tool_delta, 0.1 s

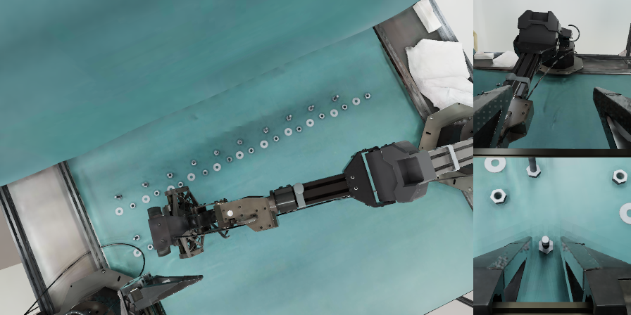R -170 740 -85, -71 68 -18, -25 -1 97, 21. L -45 453 -161, 89 -3 45, 45 0 -89, 62. Camera 760, 0 99 11, 100 0 0

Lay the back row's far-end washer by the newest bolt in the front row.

R515501483500500500501
